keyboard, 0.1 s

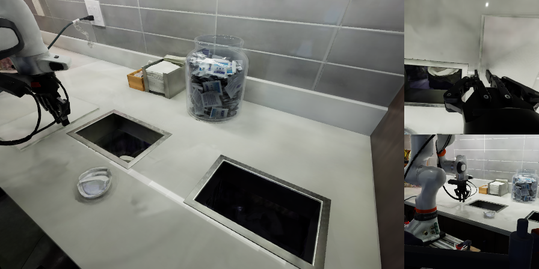R -459 373 550, 0 100 0, -89 0 46, 28. Camera 399, 1 61 79, 100 -2 0

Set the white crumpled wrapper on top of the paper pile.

> d3 r9 s3
